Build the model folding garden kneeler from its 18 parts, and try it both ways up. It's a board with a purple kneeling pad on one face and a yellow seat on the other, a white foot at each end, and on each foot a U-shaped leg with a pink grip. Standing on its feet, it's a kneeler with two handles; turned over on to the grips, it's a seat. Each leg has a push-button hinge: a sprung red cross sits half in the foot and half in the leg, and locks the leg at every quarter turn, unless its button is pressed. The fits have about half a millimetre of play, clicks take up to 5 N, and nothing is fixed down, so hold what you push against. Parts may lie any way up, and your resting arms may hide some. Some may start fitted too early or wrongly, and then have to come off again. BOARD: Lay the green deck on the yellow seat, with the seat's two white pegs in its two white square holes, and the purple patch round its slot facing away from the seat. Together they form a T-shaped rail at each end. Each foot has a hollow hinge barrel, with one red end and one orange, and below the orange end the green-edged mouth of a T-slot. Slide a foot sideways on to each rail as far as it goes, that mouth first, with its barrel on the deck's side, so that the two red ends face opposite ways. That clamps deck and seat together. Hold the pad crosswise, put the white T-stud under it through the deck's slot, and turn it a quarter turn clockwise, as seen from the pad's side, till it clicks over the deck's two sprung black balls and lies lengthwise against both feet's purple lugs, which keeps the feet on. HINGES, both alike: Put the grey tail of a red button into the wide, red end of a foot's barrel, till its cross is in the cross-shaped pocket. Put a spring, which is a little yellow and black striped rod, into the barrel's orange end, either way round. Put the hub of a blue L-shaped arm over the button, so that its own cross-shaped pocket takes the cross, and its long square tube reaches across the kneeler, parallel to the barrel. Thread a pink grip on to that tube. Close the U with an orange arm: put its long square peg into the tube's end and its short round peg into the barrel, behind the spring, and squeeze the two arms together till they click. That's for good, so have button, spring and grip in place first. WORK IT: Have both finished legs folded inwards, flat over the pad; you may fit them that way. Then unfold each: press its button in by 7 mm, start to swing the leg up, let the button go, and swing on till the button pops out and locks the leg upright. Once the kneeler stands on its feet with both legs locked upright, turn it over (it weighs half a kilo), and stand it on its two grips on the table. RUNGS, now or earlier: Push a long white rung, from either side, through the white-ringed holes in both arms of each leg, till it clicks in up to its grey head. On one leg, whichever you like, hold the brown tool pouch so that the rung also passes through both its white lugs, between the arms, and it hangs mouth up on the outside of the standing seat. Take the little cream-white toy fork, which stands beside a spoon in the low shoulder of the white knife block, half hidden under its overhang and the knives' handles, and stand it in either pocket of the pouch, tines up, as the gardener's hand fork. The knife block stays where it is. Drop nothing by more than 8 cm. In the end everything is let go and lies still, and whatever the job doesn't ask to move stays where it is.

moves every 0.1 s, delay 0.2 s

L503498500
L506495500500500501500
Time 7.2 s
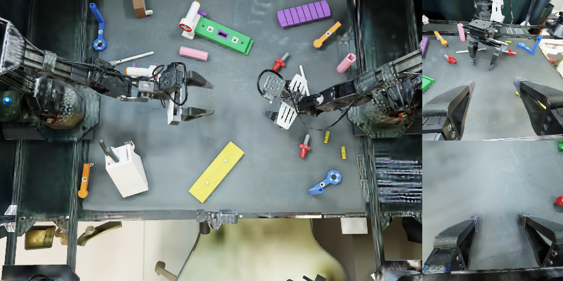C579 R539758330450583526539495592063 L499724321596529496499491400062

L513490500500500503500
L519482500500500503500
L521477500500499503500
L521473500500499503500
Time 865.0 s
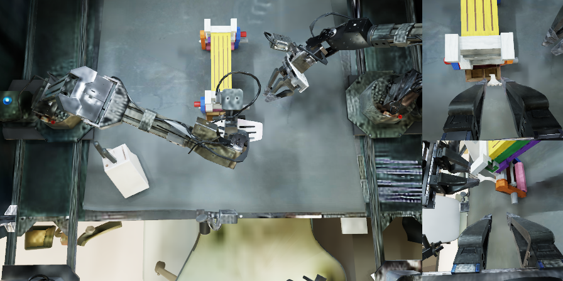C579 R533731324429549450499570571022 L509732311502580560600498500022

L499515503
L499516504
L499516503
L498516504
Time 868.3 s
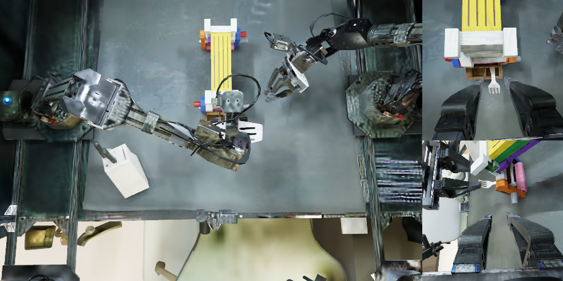C579 R533731324429549450499570571022 L509732309499580561600499502033

L501482483
L501487487
L501492490
L501495493
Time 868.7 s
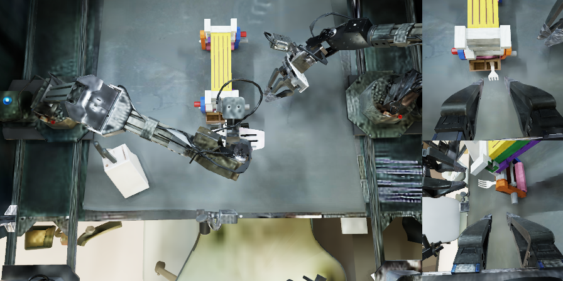C579 R533731324429549450499570571022 L509725304499580560600500502033

L501497495
L501497495
L501497495
L501497495
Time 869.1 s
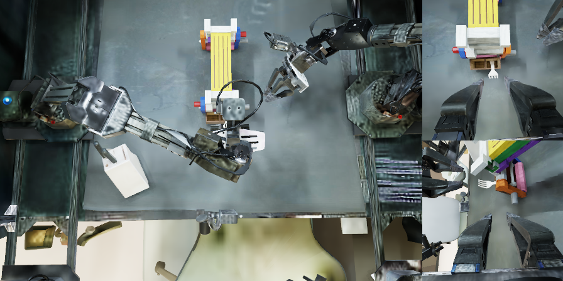C579 R533731324429549450499570571022 L509725303499580560600499502033

L501498496
L500499497
hold
hold
hold
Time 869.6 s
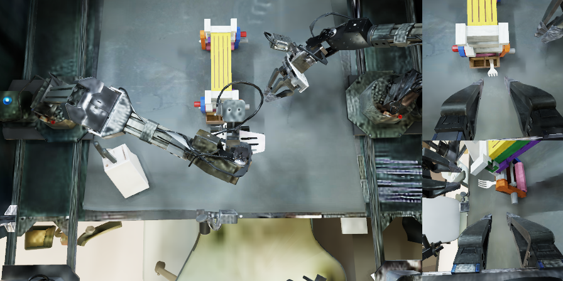C579 R533731324429549450499570571022 L509724302500580560600499501033

hold
hold
hold
hold
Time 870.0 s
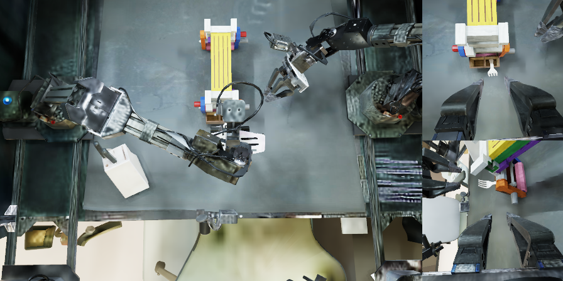C579 R533731324429549450499570571022 L509724302500580560600499501033

hold
hold
hold
hold
